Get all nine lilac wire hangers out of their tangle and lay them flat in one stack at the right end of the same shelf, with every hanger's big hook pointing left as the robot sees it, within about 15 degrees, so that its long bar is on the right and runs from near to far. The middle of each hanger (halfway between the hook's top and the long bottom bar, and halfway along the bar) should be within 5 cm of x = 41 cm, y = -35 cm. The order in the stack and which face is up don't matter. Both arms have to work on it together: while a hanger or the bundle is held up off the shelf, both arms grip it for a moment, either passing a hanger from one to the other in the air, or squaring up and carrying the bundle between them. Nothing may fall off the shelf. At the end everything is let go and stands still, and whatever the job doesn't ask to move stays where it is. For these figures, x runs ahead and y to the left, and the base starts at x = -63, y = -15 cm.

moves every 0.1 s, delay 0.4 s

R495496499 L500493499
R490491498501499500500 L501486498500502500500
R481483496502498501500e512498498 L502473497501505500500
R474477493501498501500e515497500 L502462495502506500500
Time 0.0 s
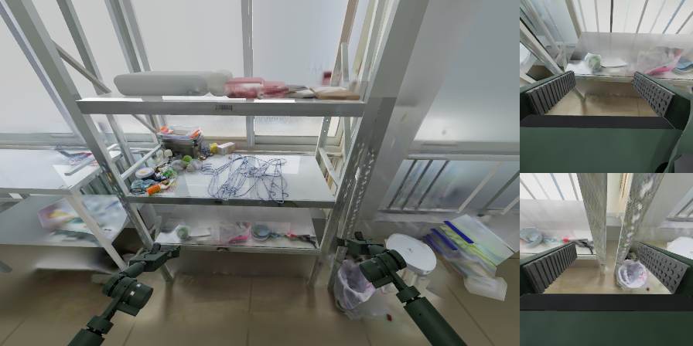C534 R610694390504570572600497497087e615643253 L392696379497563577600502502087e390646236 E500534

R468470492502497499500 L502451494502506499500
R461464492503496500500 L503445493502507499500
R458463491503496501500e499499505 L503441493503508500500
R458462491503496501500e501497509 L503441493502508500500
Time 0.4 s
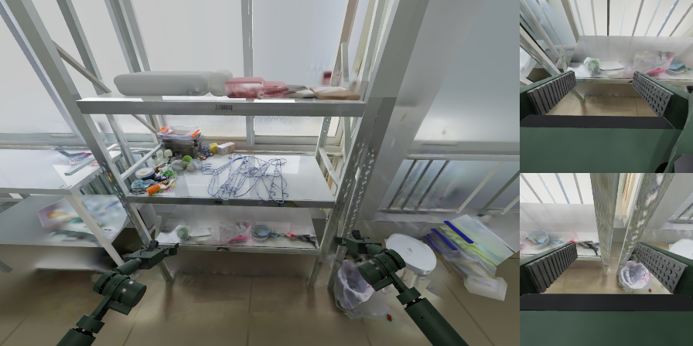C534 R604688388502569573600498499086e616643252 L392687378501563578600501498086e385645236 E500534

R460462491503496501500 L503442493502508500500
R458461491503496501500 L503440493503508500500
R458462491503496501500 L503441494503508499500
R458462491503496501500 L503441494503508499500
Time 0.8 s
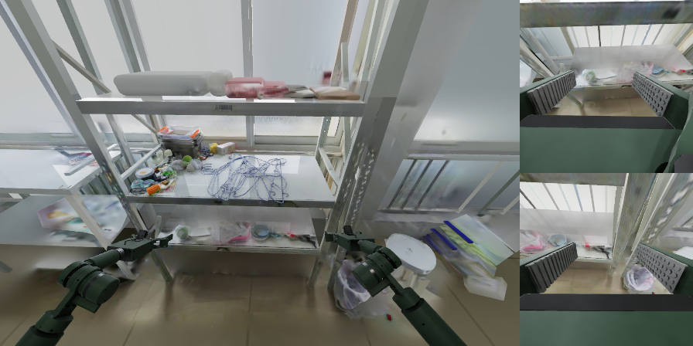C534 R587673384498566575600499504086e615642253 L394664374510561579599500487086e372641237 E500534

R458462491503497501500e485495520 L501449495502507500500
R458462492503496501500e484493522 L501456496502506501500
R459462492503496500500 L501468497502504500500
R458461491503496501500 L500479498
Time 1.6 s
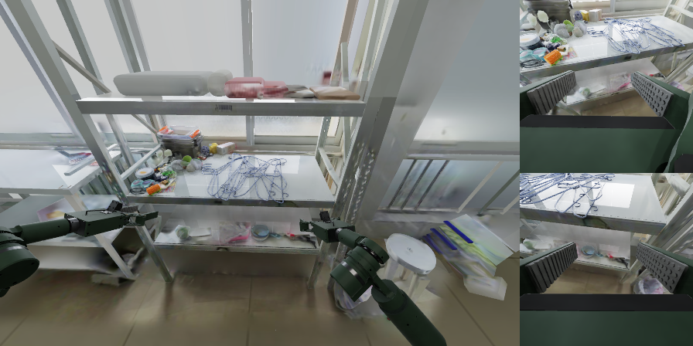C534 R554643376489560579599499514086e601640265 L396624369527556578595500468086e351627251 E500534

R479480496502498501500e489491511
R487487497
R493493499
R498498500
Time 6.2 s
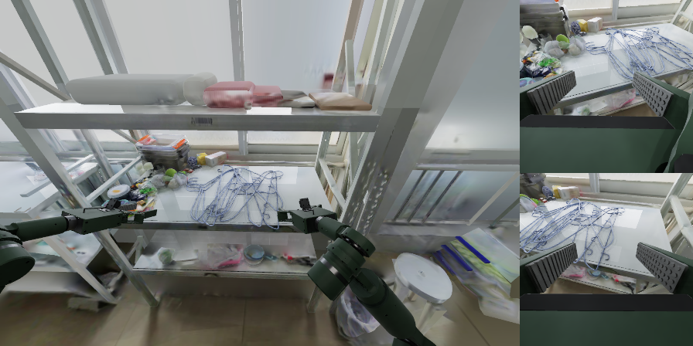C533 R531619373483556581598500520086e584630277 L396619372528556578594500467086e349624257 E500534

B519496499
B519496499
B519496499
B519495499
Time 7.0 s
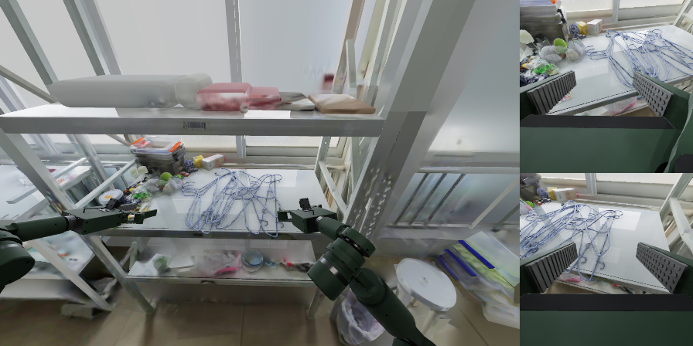C534 R531622372483556581598500521086e584633277 L396622371527556578594500467086e349627255 E500534

B519495499
B519495499
B519495499
B519495499
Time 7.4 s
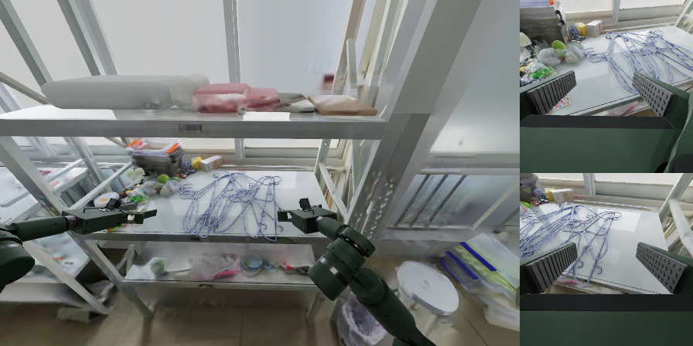C533 R530619371484556581598500519086e582630275 L395619372529556578594500466086e347624257 E500534

B519495499
B519495499
B518496499
B518496499
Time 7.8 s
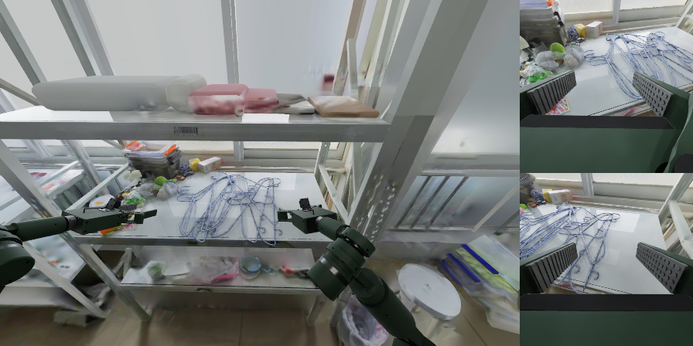C533 R530622373483556581598500521086e583633278 L396623372527556578594500467086e349627256 E500534

B518496499
B519495499
B519495499
B519495499
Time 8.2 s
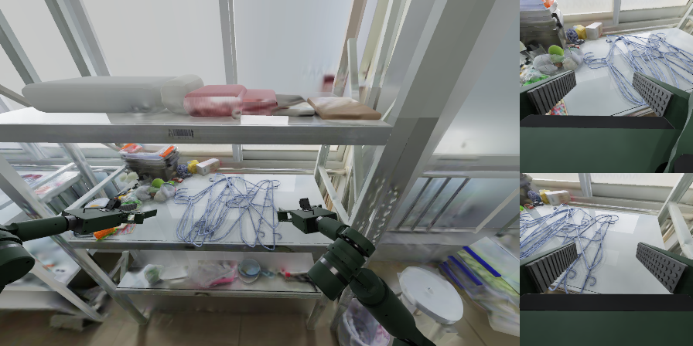C534 R531621370482556581598500521086e585632275 L396622368527556578595500467086e350626252 E500534

B519495499
B519495499
B519495499
B519495499
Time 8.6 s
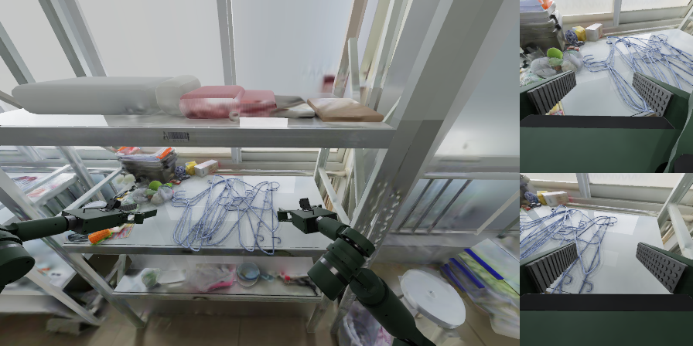C534 R530621372483556581598500520086e583632277 L396621372528556578594500467086e348626257 E500534

B519495499
B519495499
B519495499
B519495499
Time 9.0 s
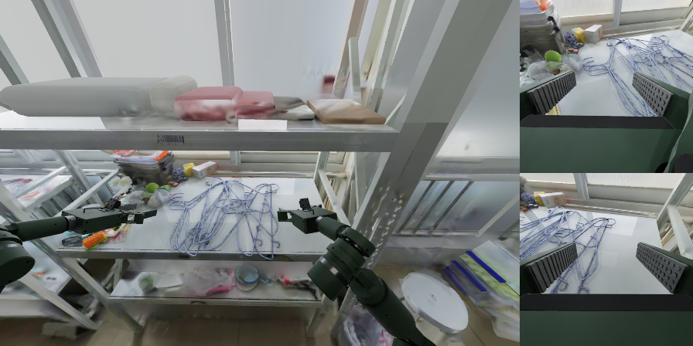C533 R527620371485556581598500519086e578630274 L392620373529556578594500465086e343624258 E500534

B519496499
B519496499
B519496499
B519495499
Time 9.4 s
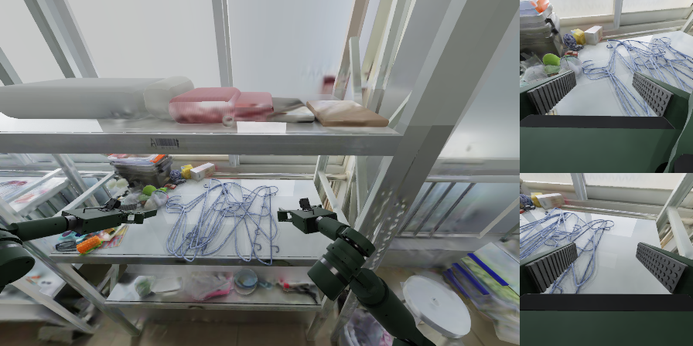C534 R531620377482556581598500522086e586631282 L397621374527556578595500468086e351625258 E500534

B519495499
B519495499
B519495499
B519495499
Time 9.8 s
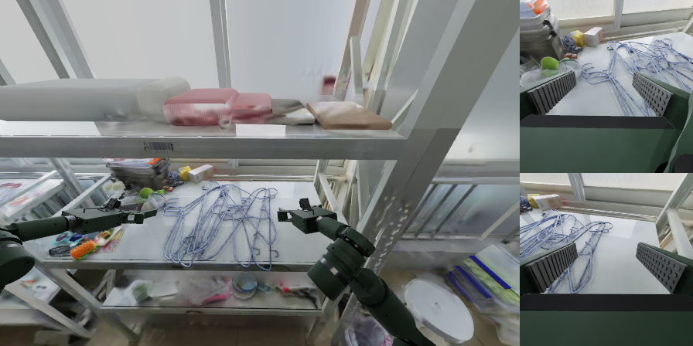C533 R528616372483556581598500520086e580627277 L393616372528556578594500466086e346621257 E500534

B519495499
B519495499
B519495499
B519495499
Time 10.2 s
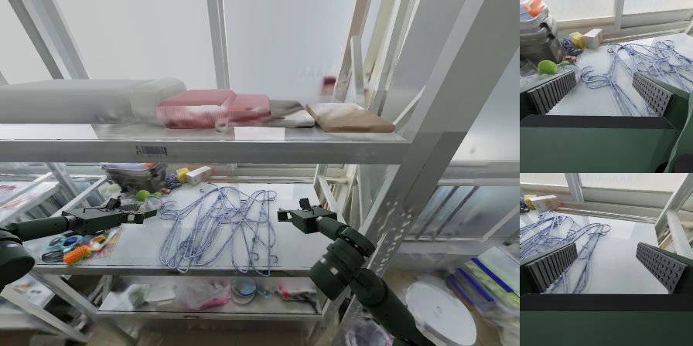C534 R531622373484556581598500520086e583633278 L396623374528556578594500466086e348627258 E500534

B519495499
B519496499
B519496499
B519496499
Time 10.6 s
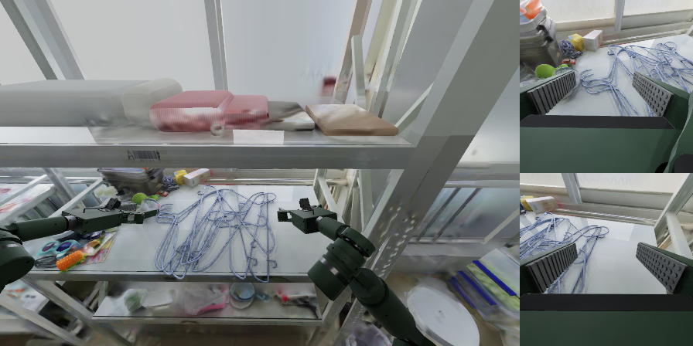C533 R530620372483556581598500521086e583630277 L396620371528556578594500467086e349624256 E500534

B519495499
B519495499
B514496499
B509497499
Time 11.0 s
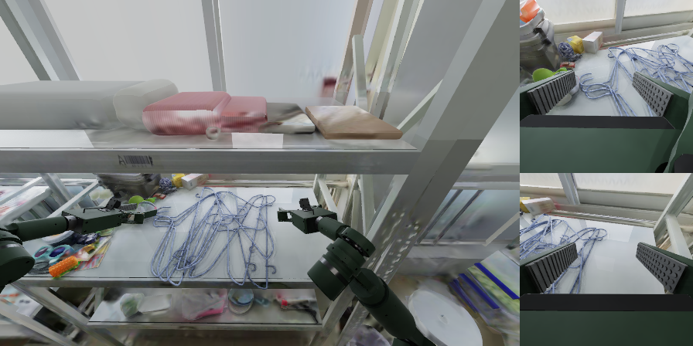C534 R534622372483556581598500521086e587633277 L399622372528556578594500467086e352627256 E500534

B505498499
hold
hold
hold
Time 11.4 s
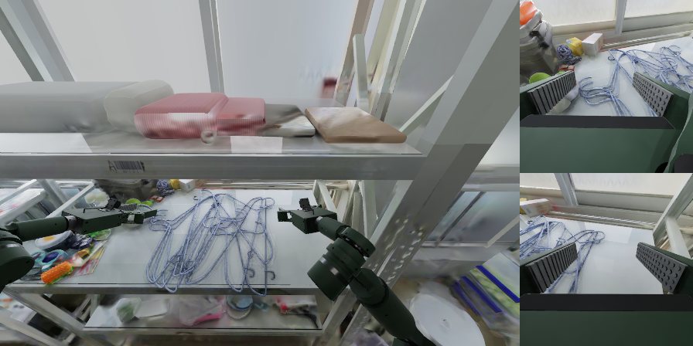C533 R529621374484556581598500519086e581632278 L395621375528556578594500466086e346626260 E500534

hold
L506504502498499500460
L511507504496497501460
L522513509493492501460
L532518513491488501467
L542521517489486502487
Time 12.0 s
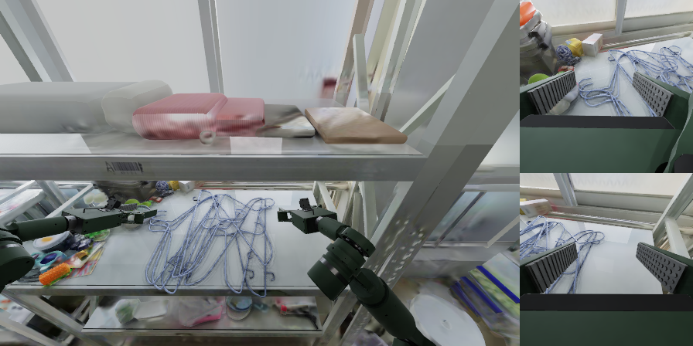C533 R529621374484556581598500520086e581632278 L395622375528557577594499466083e347626261 E500534

L547524519487484502500
L546521518488486502500
L539516515490488501500
L527513510493492501500
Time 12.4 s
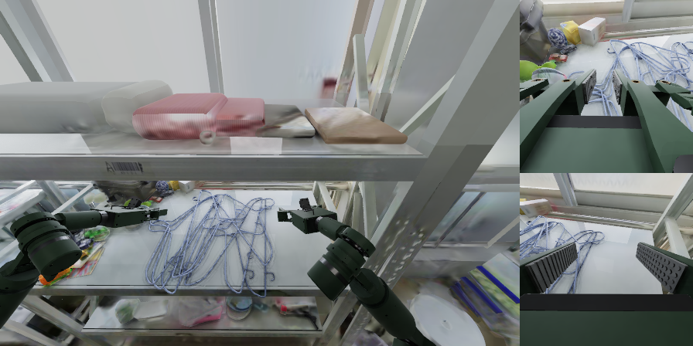C533 R529621374484556581598500520086e581632278 L405630379515567573598498481026e357625277 E500534

L517506507496496500500
L507503503498497500500
L502500501
hold
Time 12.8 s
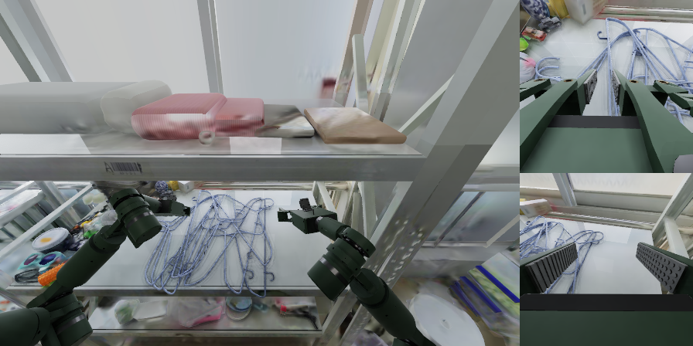C533 R529621374484556581598500519086e581632278 L421639385500579562600499501025e379621297 E500534

hold
hold
L500503500
L499505500
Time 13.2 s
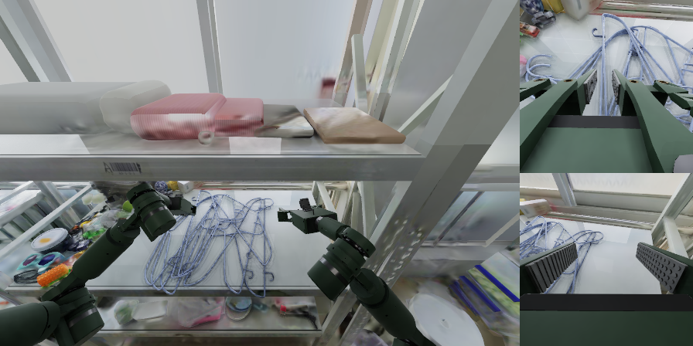C533 R529621374484556581598500519086e581632278 L425641387497581559600500506025e385620300 E500534

L498510499
L497514499
L497517499
L498519499
L499517499
L499515500
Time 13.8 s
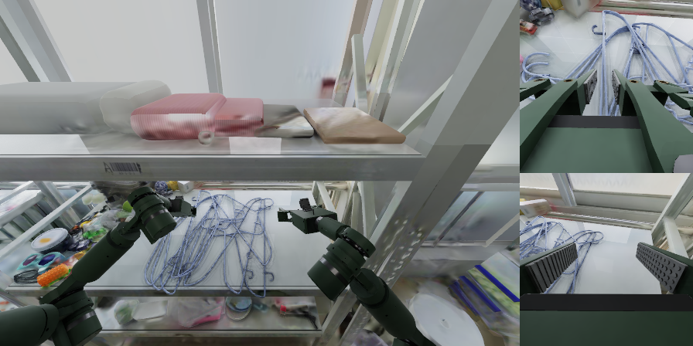C533 R529621374484556581598500519086e581632278 L425644387497581559600500506025e384621298 E500534

L500511500
L500508499
L500504499
L499502500
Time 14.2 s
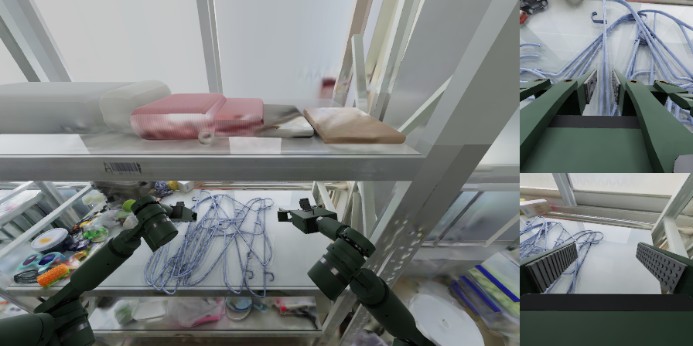C533 R529621374484556581598500519086e581632278 L424651387497581559600500506025e382624295 E500534

hold
hold
hold
hold
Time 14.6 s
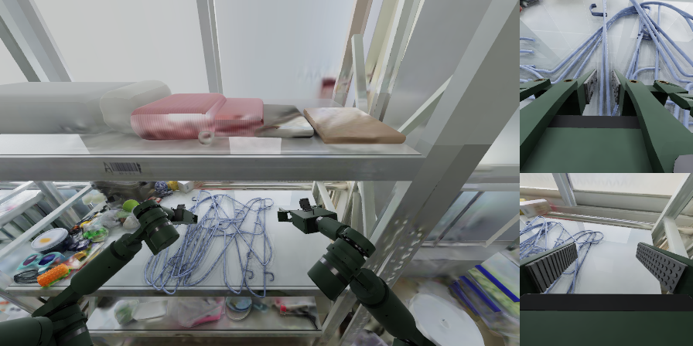C533 R529621374484556581598500519086e581632278 L424653387497581559600500506025e382626294 E500534

L500501500499499500475
L500501500499499500475
L500500500 B500500500
L500500500500500500512
L500497499500500500512
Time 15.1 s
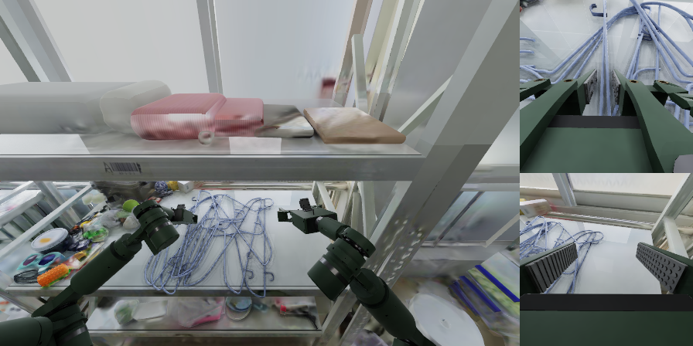C533 R529621374484556581598500519086e581632278 L424653387497581559600500506021e382626294 E500534

L500498499500500500511
L501499500500500500505
hold
hold
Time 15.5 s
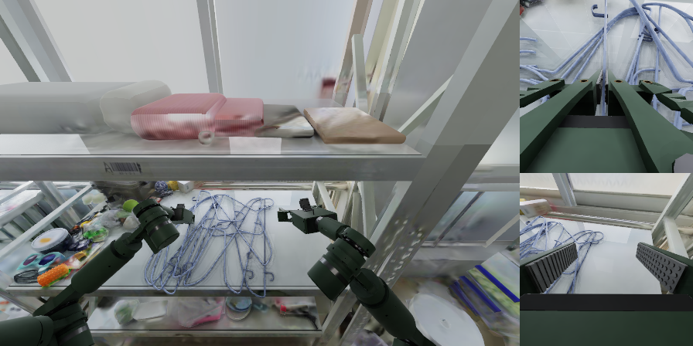C533 R529621374484556581598500519086e581632278 L424653386497581559600500506008e382625294 E500534

L500501500501500500508
L500501500500500500508
L500501500500500500506
hold
hold
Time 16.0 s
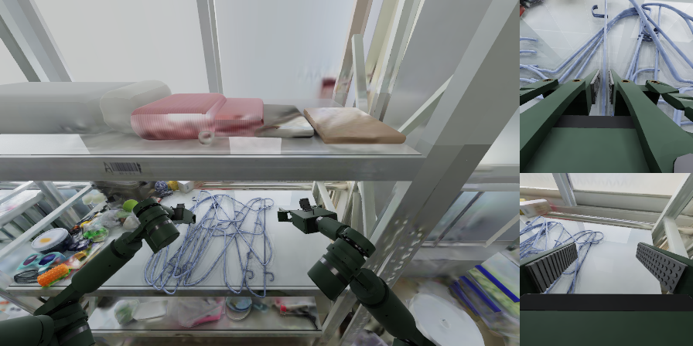C533 R529621374484556581598500519086e581632278 L424652386496581558600500507014e383625294 E500534

hold
hold
L500501500
L500502500
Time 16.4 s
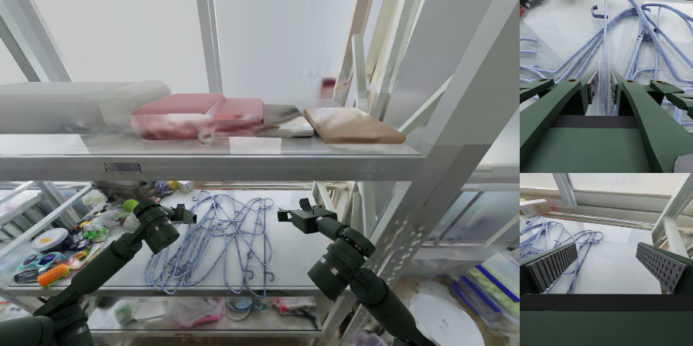C533 R529621374484556581598500519086e581632278 L424652386496581559600500506020e382625294 E500534

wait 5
L500501500
hold
hold
hold
hold
L500501500
L500502500
hold
hold
hold
hold
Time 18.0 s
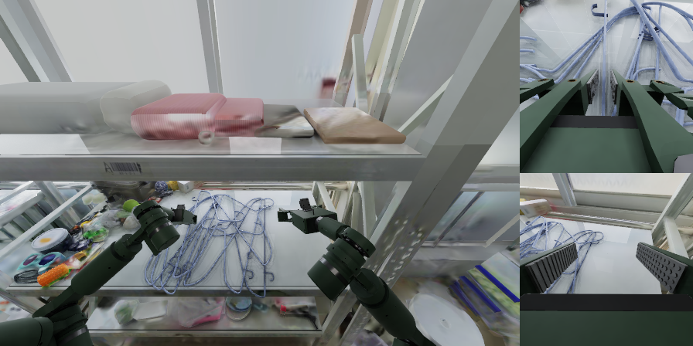C533 R529621374484556581598500519086e581632278 L424653386497581559600500506020e382626293 E500534

L500501500499500500480
L500501500499500500480
L500501499500500500488
L501499500
L500498499
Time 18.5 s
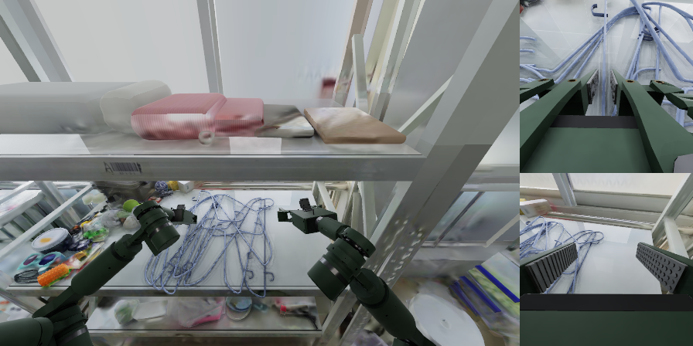C533 R529621374484556581598500519086e581632278 L424653387497581559600500507016e382626293 E500534

hold
hold
hold
hold
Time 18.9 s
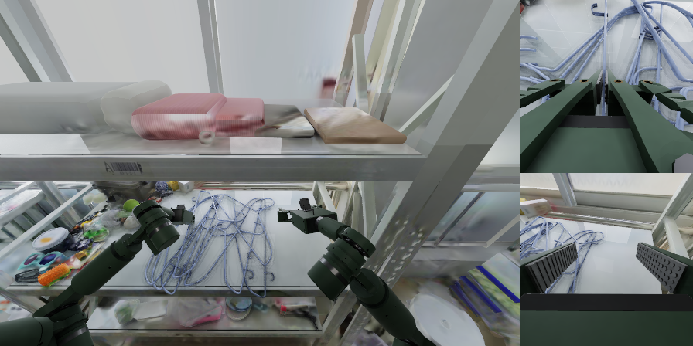C533 R529621374484556581598500519086e581632278 L424653386496581559600500507004e382626293 E500534

hold
L500498501
L501497501
L504493500
L506489500
L508486500
L509486500
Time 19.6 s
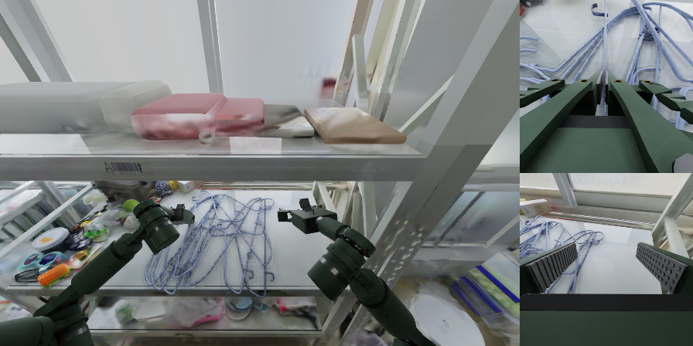C533 R529621374484556581598500519086e581632278 L424653386497581559600500506004e382626294 E500534

L507488501
L505491501
L503496500
hold
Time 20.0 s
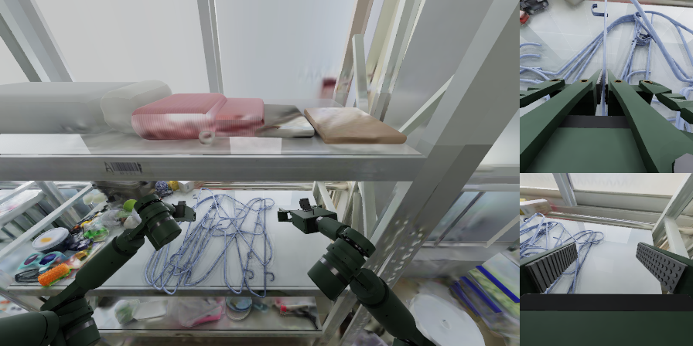C533 R529621374484556581598500519086e581632278 L427648386496581559600500507004e385624296 E500534

hold
hold
R496498498500499504460 L504498499500500497496
R492496496499498508460 L508497498500501493496
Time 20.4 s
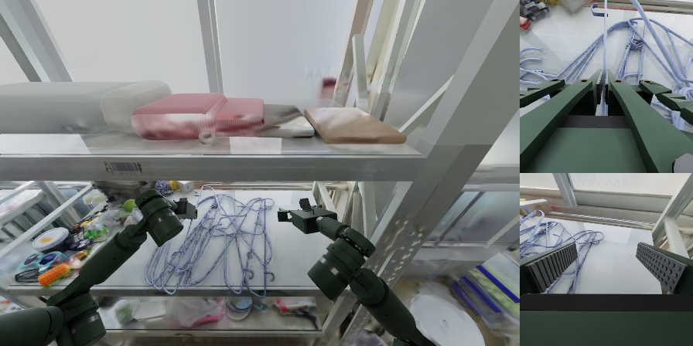C533 R529621374484556581598500519086e581632278 L428645386497581559600500506004e387622298 E500534

R485494492498496515460 L515495495500501487496
R478490489498495521468 L520493492500501482496
R474488486497495526488 L525492491500501477496
R470486484496494530500 L530491490500501473496
R469486483496493531500 L532489488501501471497
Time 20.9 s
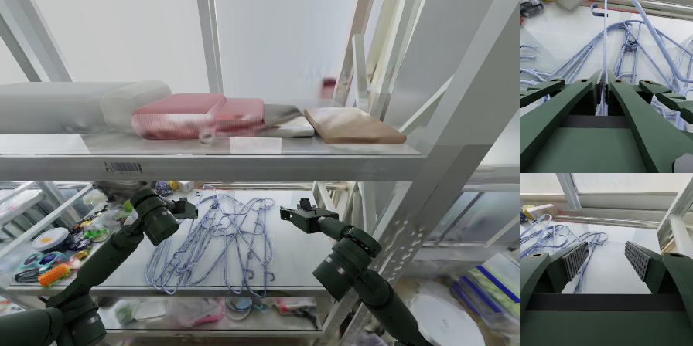C533 R526619373476555580597510522048e581633276 L431644385504581559599491506004e387624296 E500534

R470486483496493531500 L531489488501501471497
R470486483496493531500 L531490488500501471496
R470487483496493531500 L531490488500501471496
R471488483495493530500 L530491488500502471496
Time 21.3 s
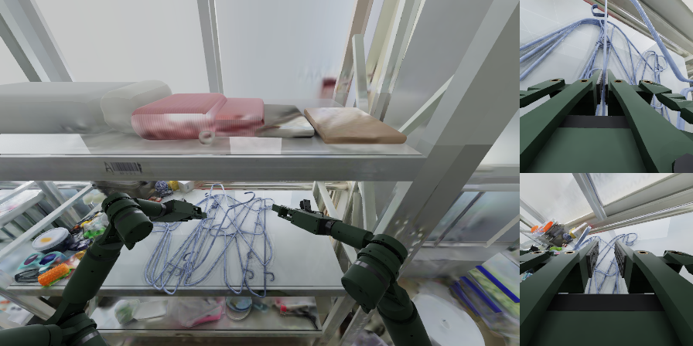C533 R513613367448542575582549530026e581638264 L444639381534573559589455503004e389631287 E500534

R471488484495493530500 L530491488500502471496
R474489486496494527500 L531490488500501471497
R478492488497495523500 L530490488500501472496
R484494491498497516500 L526492490499501476497
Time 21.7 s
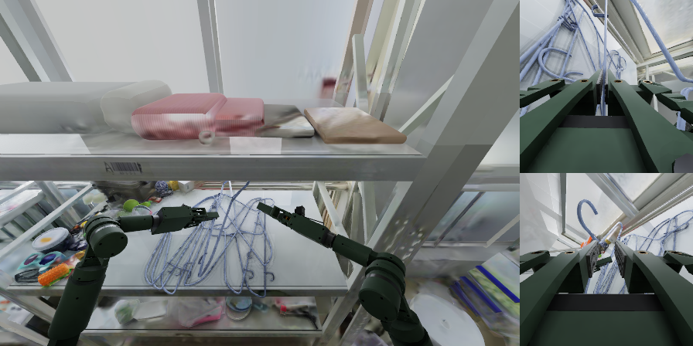C533 R499605359426514566545582534026e581642247 L458633376564550559561421501004e393640271 E500534

R490498494498498510500 L522494491499501479497
R495499497499499505500e512502504 L515496494500501486496
R499502499e510501505 L509498496500500492496
L504498498500500496497
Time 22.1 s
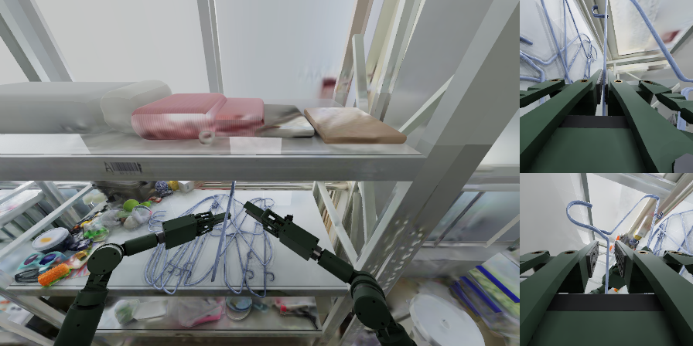C533 R489600354421486559508594532026e584644239 L471628372580518557522402499004e400645254 E500534

hold
hold
hold
hold
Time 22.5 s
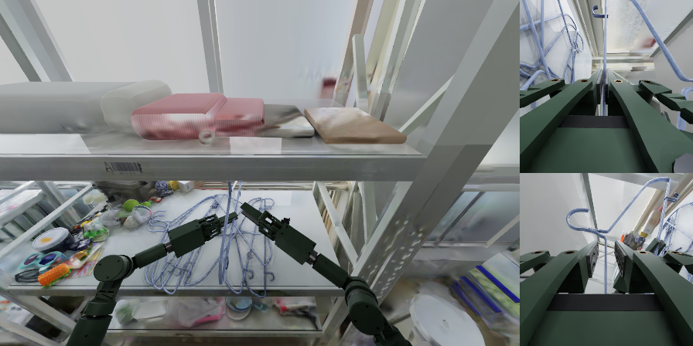C533 R487600353421482559501595531026e588644239 L477626369582502556503400499004e404646248 E500534

R497500500500500500494
R495500500500499500494
R490499499500499500495
R486499499
R483499498
R481500498
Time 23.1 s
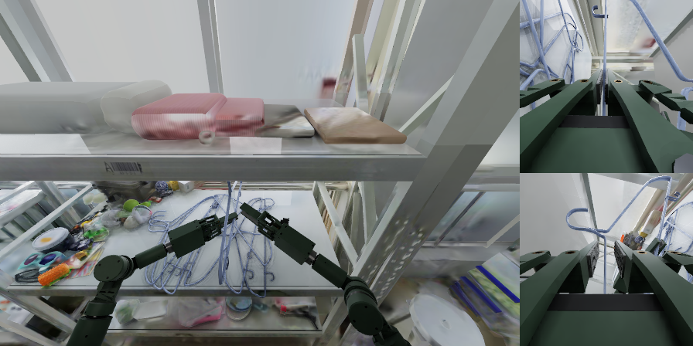C533 R486600353421482558501595531022e587644239 L477626369583502556502400500004e404646248 E500534

R485500499
R489499499
R493499499
R496500500
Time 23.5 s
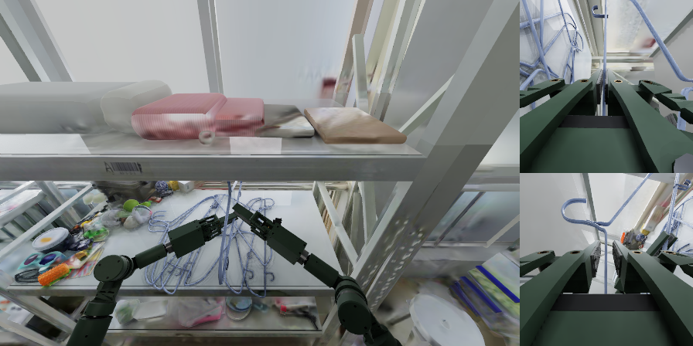C533 R481599352421482558501595531019e583643239 L477626369583502556502400500004e404646248 E500534

hold
hold
hold
hold
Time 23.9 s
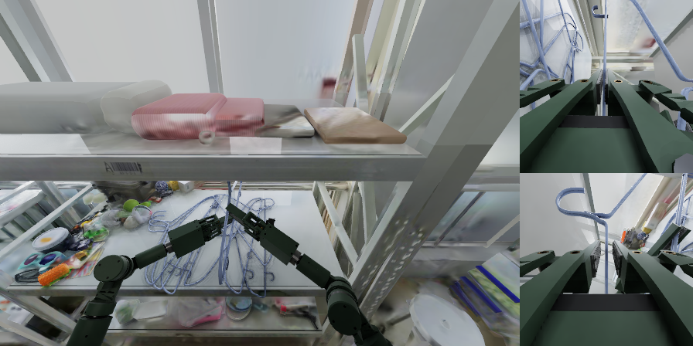C533 R476599352421482558501595531019e579642239 L477626369583502556502400500004e404646248 E500534

R500500500500500500481
R500500500500500500481
R500500500500500500490
hold
hold
